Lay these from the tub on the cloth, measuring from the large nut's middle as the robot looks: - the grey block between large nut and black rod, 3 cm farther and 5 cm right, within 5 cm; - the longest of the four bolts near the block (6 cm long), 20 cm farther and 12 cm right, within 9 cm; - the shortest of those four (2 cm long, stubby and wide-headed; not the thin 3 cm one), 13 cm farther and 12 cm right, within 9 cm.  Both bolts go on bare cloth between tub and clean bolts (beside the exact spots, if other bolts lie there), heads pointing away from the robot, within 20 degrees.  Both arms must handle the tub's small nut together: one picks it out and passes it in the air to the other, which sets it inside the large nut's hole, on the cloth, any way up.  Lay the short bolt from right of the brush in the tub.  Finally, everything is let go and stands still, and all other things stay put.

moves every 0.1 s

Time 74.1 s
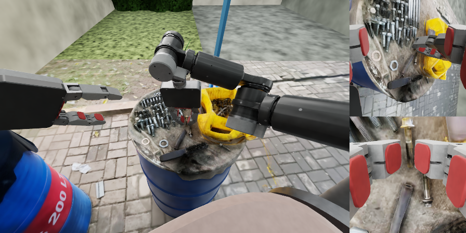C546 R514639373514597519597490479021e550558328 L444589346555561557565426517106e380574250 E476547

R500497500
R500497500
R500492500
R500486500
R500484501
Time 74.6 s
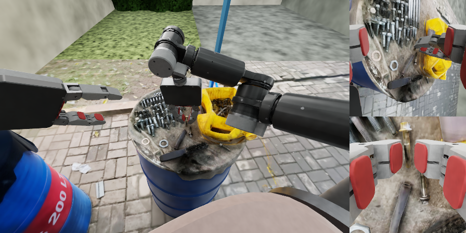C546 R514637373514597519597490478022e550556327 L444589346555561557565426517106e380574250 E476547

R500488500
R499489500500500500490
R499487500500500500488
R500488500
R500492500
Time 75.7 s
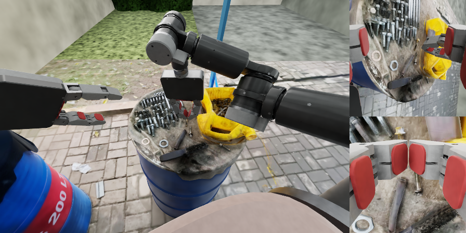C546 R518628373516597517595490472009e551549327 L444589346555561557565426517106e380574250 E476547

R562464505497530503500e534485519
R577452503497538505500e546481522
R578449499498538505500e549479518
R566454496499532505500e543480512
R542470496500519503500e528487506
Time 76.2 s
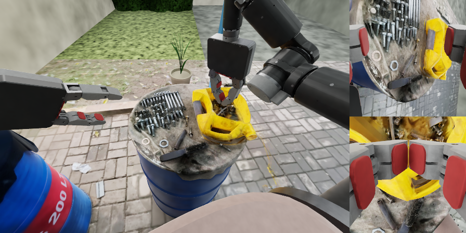C546 R554606372515599503563493422009e571541336 L444589346555561557565426517106e380574250 E476547

R517488499500507501500e511494502
R503497500
hold
hold
hold
R500501500500502501500e501501501
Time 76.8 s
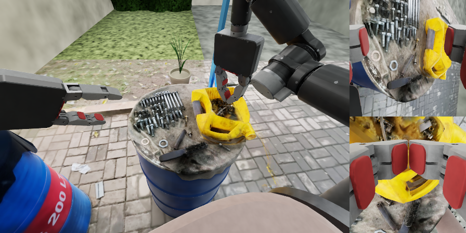C546 R557604372514599502560494420009e574541336 L444589346555561557565426517106e380574250 E476547

R502506501500506501500e503504502
R505511501500511501500e506508503
R508516501499516501500e508512504
R510521501499520501500e510515505
R513524501499524501500e513519505
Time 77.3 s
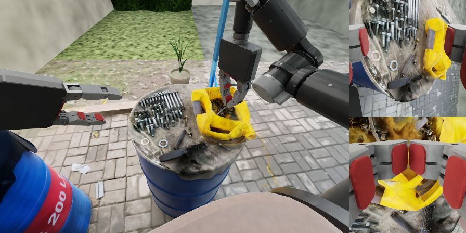C546 R560612372512599498535494406009e578546338 L444589346555561557565426517106e380574250 E476547

R515526501500526501500e515521505
R517527500500527500500e516522504
R518526499499527499500e516520503
R518525498499527499500e515519502
R518523498500525499500e515519501
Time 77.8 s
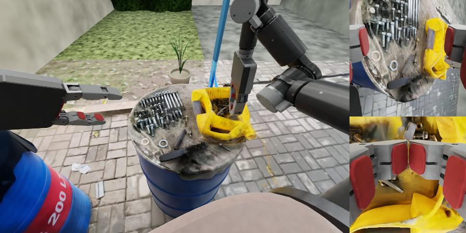C546 R569626372510599492484494401009e586557340 L444589346555561557565426517106e380574250 E476547

R516520498500522499500e514516500
R514516498500519498500e511512500
R511512499500514498500e508509499
R507507499500507499500e505505500
R503502500e503502500
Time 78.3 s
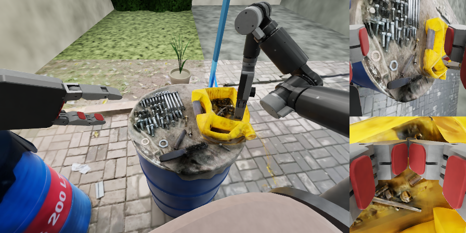C546 R574632371510599490460495409009e590563339 L444589346555561557565426517106e380574250 E476547

hold
hold
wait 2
R499503499500500500524
R499508497500500500524
R499510498500500500508
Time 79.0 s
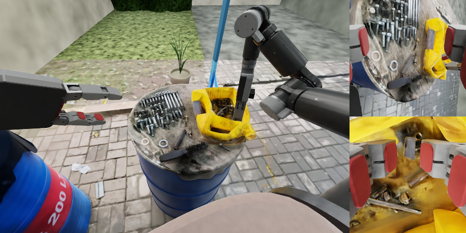C546 R574634371510599490460495409031e591565339 L444589346555561557565426517106e380574250 E476547

R500509500
R500505500
R500505500
R500506500
R500505502501499501500
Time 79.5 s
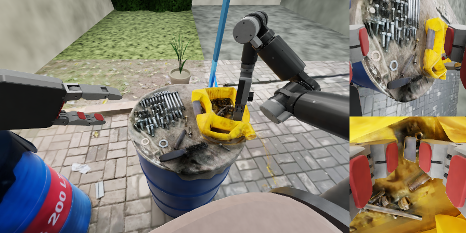C546 R574638371510599490460495408033e591567339 L444589346555561557565426517106e380574250 E476547

R501503504502497501500
R501502504502497501500
R500503504501497501500
R500500500500500500500
R500500500500500500500
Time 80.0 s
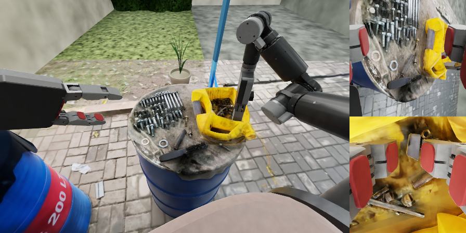C546 R574638373508599493464496407033e593568339 L444589346555561557565426517106e380574250 E476547

R500501495
R500499495
hold
hold
hold
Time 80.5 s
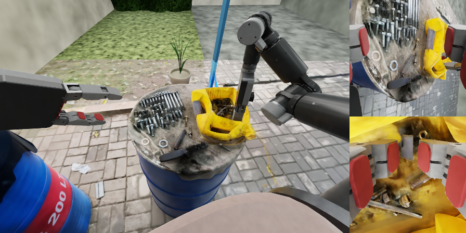C546 R574638372508599493464497407031e593569339 L444589346555561557565426517106e380574250 E476547

hold
hold
hold
hold
hold
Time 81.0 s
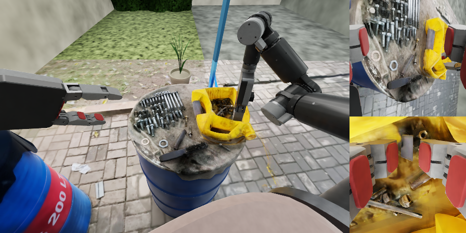C546 R574638372508599493464497407032e593569339 L444589346555561557565426517106e380574250 E476547

hold
hold
hold
hold
hold
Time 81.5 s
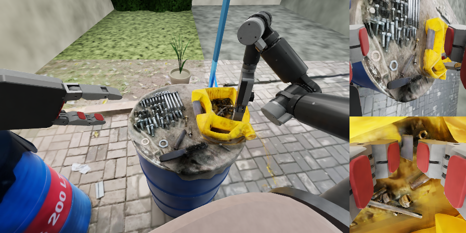C546 R574638372508599493464497407031e593569339 L444589346555561557565426517106e380574250 E476547

hold
hold
hold
hold
hold
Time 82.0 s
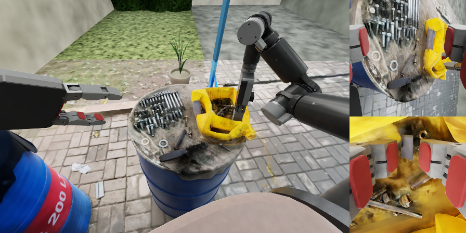C546 R574638372508599493464497407032e593569339 L444589346555561557565426517106e380574250 E476547

hold
hold
hold
hold
hold
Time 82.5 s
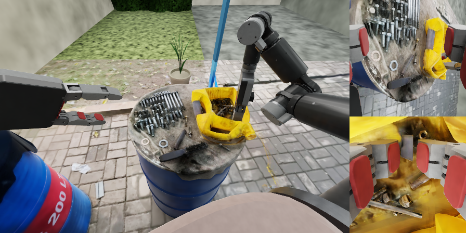C546 R574638372508599493464497407030e593569339 L444589346555561557565426517106e380574250 E476547

hold
hold
hold
hold
hold
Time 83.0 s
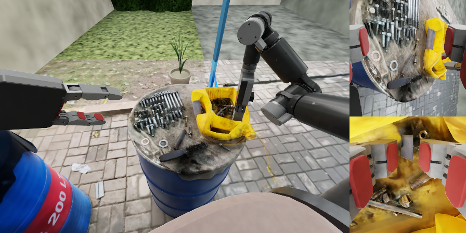C546 R574638372508599493464497407032e593569339 L444589346555561557565426517106e380574250 E476547

hold
hold
hold
hold
hold
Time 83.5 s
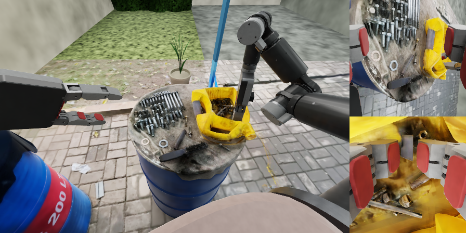C546 R574638372508599493464497407031e593569339 L444589346555561557565426517106e380574250 E476547

hold
hold
hold
hold
hold
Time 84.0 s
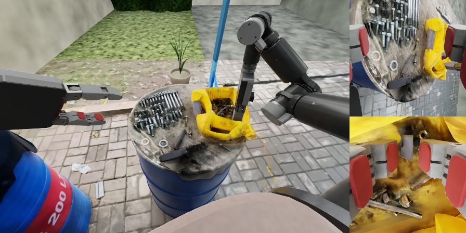C546 R574638372508599493464497407032e593569339 L444589346555561557565426517106e380574250 E476547

hold
hold
hold
hold
hold
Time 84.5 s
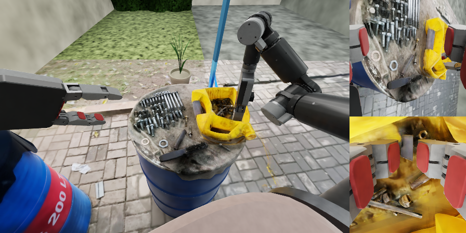C546 R574638372508599493464497407028e593569339 L444589346555561557565426517106e380574250 E476547

hold
hold
hold
hold
hold
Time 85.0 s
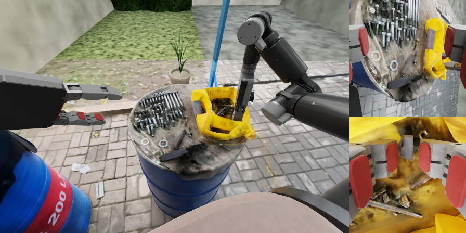C546 R574638372508599493464497407032e593569339 L444589346555561557565426517106e380574250 E476547

hold
hold
hold
hold
R500500502501499501500
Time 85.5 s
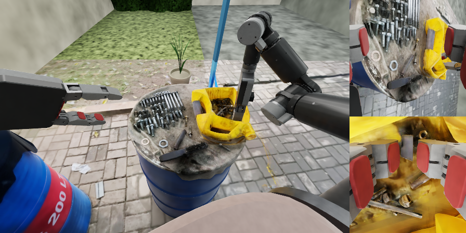C546 R574638372508599494464497407030e593569339 L444589346555561557565426517106e380574250 E476547

R500500503502497501500
R500500504502497501500
R500500503
R501500502500498501496
R500500502500497501500
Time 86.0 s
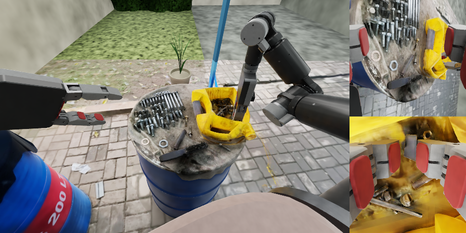C546 R574638373507600496468498405027e595570338 L444589346555561557565426517106e380574250 E476547

R500499502501498501500
R500499503501498501500
R501500503501497501500
R500499502501498501505
R500499502501498501500
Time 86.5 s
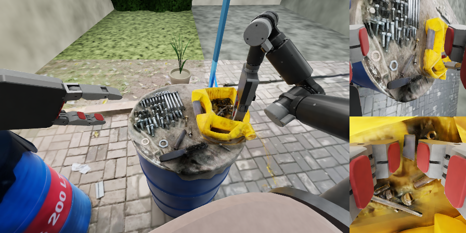C546 R574638374505600497472499404026e596570338 L444589346555561557565426517106e380574250 E476547

R500500502
R501500502501498501500
R501499502501497501500
R501499502501497501500
R500500502
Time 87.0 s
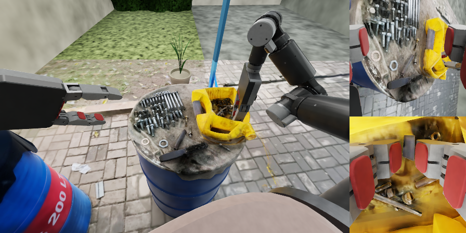C546 R575637375504600499476500403024e598571338 L444589346555561557565426517106e380574250 E476547

hold
R500500501
hold
hold
hold
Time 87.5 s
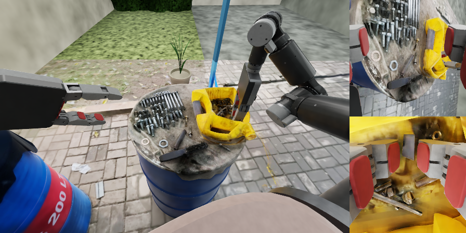C546 R574638376503600499476500403028e598571338 L444589346555561557565426517106e380574250 E476547

hold
hold
hold
hold
hold
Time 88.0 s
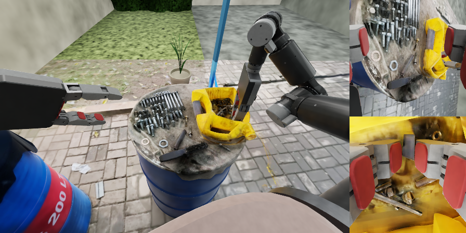C546 R574638376503600499477500403025e598571338 L444589346555561557565426517106e380574250 E476547

hold
hold
hold
hold
hold
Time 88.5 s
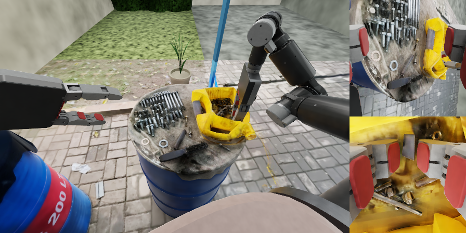C546 R574638376503600499477500403028e598571338 L444589346555561557565426517106e380574250 E476547

hold
hold
hold
hold
hold
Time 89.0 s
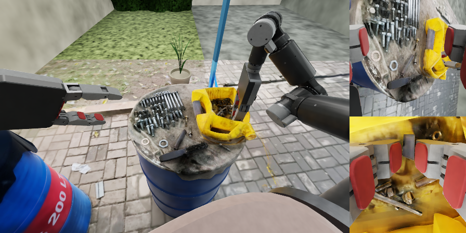C546 R574638376503600499477500403024e598571338 L444589346555561557565426517106e380574250 E476547

hold
hold
hold
hold
hold
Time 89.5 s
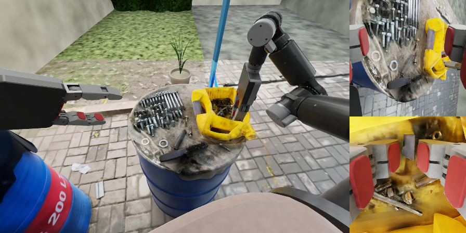C546 R574638376503600499477500403028e598571338 L444589346555561557565426517106e380574250 E476547

hold
hold
hold
hold
hold
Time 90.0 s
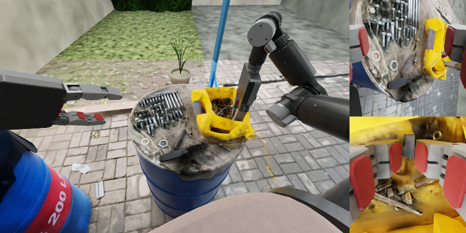C546 R574638376503600499477500403026e598571338 L444589346555561557565426517106e380574250 E476547

hold
hold
hold
hold
hold
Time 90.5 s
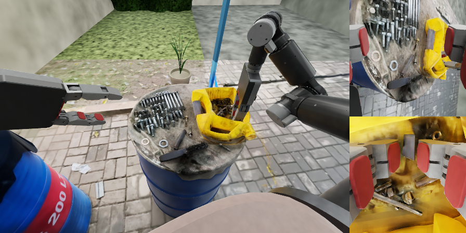C546 R574638376503600499477500403028e598571338 L444589346555561557565426517106e380574250 E476547

hold
hold
hold
hold
hold
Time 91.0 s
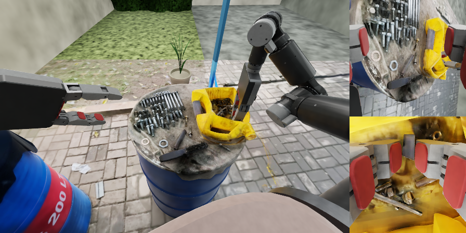C546 R574638376503600499477500403025e598571338 L444589346555561557565426517106e380574250 E476547

hold
hold
hold
hold
hold
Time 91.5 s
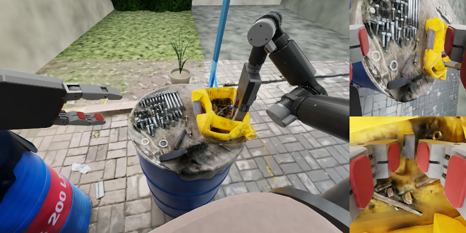C546 R574638376503600499477500403028e598571338 L444589346555561557565426517106e380574250 E476547

hold
hold
hold
hold
hold
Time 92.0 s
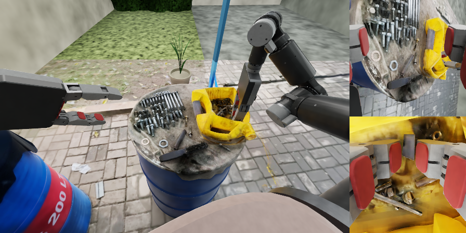C546 R574638376503600499476500403025e598571338 L444589346555561557565426517106e380574250 E476547

hold
R500499502500499500505
R501499504
R501499505
R501500503
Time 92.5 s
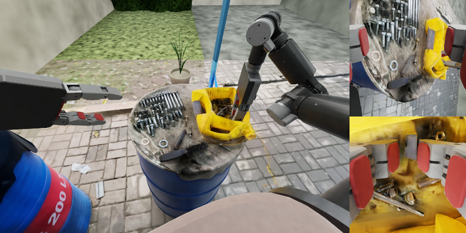C546 R575638377503600499477500403030e598570338 L444589346555561557565426517106e380574250 E476547

R502500501
R503501500
R502501499
R502501499
R502500500
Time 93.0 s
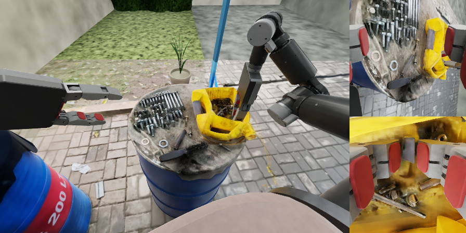C546 R576638377503600499477500403027e599570338 L444589346555561557565426517106e380574250 E476547

R501501500
R501502500
R501502500
R500502500
R500502500
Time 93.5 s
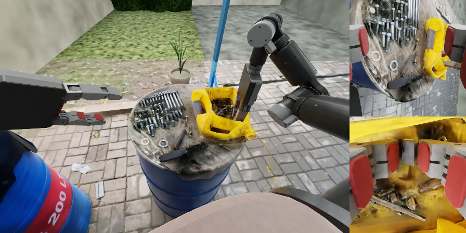C546 R576639377503600499477500403030e599571338 L444589346555561557565426517106e380574250 E476547

hold
R500501500
R500502500
R500502500500500500488
R500501500500500500489
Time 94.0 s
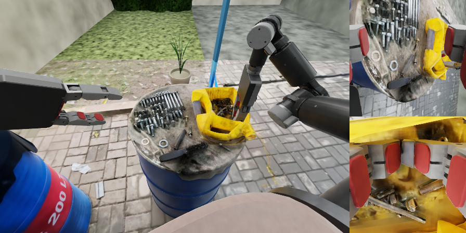C546 R576640377503600499477500403019e600572337 L444589346555561557565426517106e380574250 E476547

hold
R500501500
hold
hold
hold
